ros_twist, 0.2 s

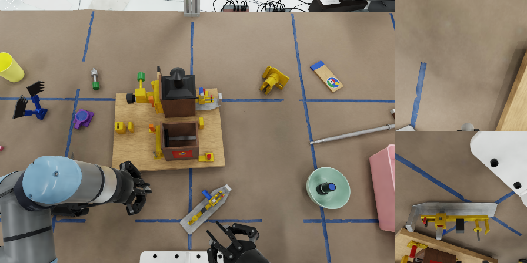R 174 -66 136, 55 47 -69, -66 75 -1, 27. L 280 118 92, 7 -33 -94, 97 25 -2, 16. Camera 187 -18 796, 35 -1 -94, 0 -100 1

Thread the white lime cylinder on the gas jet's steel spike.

right_twist: {linear: {x: 0.000, y: 0.000, z: 0.000}, angular: {x: 0.00, y: 0.00, z: 0.00}}
right_gripper: {position: 0.027}
left_twist: {linear: {x: -0.115, y: -0.208, z: 0.032}, angular: {x: -0.05, y: 0.00, z: -0.36}}
left_gripper: {position: 0.000}
